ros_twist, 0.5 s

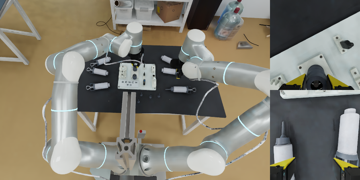R 586 -303 105, -1 1 -100, 100 -7 -1, 57. L 680 20 65, 1 0 -100, -49 -87 0, 32. Camera -95 20 1034, 49 0 -87, 4 -100 3

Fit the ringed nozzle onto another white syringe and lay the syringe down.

right_twist: {linear: {x: 0.112, y: 0.046, z: 0.003}, angular: {x: -0.01, y: 0.00, z: -0.08}}
right_gripper: {position: 0.058}
left_twist: {linear: {x: -0.002, y: 0.001, z: 0.035}, angular: {x: 0.00, y: -0.01, z: 0.00}}
left_gripper: {position: 0.020}
